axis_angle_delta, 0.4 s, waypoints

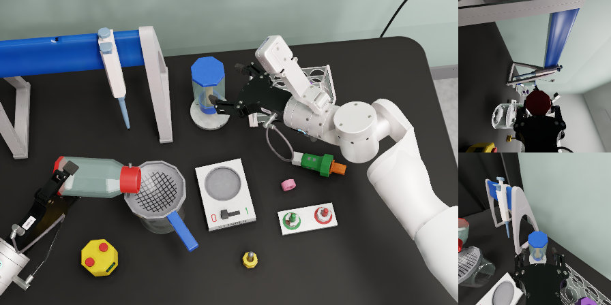R 669 -74 157, 62 69 -37, 74 -67 -1, 71. L 520 195 167, 77 -64 -1, 1 -1 100, 58. Camera 179 -19 1007, 39 -4 -92, -11 -99 0

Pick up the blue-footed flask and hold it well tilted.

right position: 1.7 1.9 -1.1; rotation: -0.49 -0.31 0.81 0.3; gripper: 7.1
left position: -0.1 -0.1 0.7; rotation: 0.98 -0.16 -0.12 6.7; gripper: 4.5
